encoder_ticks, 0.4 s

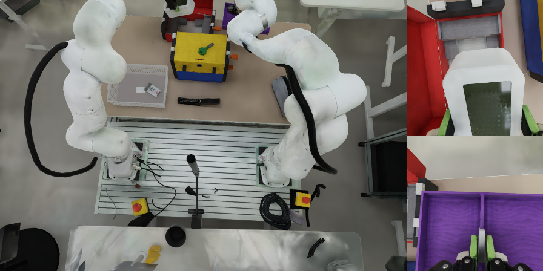R joints 73 3 -49 -114 -14 138 41, 614 -166 227, 45 -3 -89, -8 -100 0, 8. L joints -9 29 -14 -68 -5 100 78, 659 127 226, -4 -22 -98, -99 10 1, 71. Camera -173 -29 1164, 22 1 -98, 4 -100 0
2884,2085,1489,755,1883,3615,2511,8,1951,2376,1889,1270,1987,3184,2932,71

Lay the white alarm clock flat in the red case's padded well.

2884,2085,1489,755,1883,3615,2511,0,1872,2452,1918,1350,2094,3161,2863,31
